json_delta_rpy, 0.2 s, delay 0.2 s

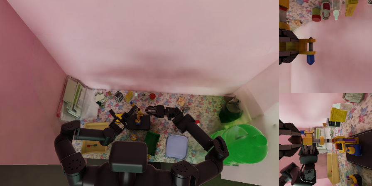R 432 -89 253, 14 94 -32, -99 14 0, 22. L 452 6 223, 78 -63 1, 0 1 100, 20. Camera 65 -43 1399, 40 2 -92, 6 -100 1

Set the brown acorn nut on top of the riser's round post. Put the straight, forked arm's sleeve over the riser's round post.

{"right": {"grip": 0.00}, "left": {"position": {"x": -0.1, "y": 0.1, "z": -5.4}, "grip": 0.00}}
